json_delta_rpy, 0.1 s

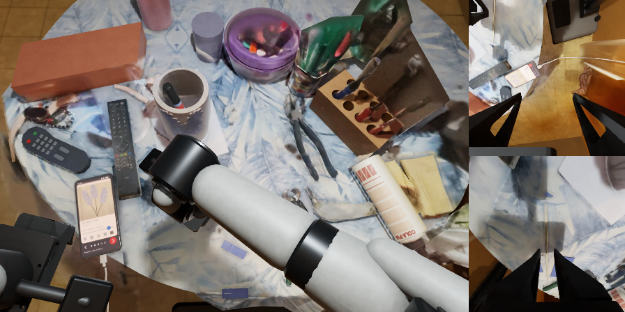R 424 97 54, 0 0 -100, 80 -60 0, 23. L 306 287 193, -1 0 -100, -97 26 1, 89. Camera 308 68 638, 34 -6 -94, -3 -100 5

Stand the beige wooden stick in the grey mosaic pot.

{"right": {"position": {"x": 0.3, "y": 0.2, "z": -2.2}, "grip": 0.27}}
